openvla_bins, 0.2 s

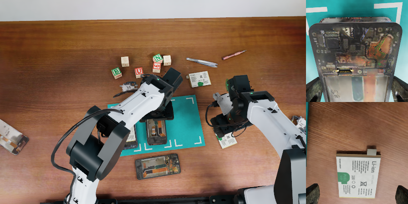R 256 87 880, -2 35 94, 93 -33 14, 80. L 8 53 908, -2 36 93, 100 -8 5, 70. Camera 907, 1 -35 -94

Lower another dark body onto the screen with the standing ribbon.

128 128 128 128 128 128 222 127 129 131 128 128 128 174
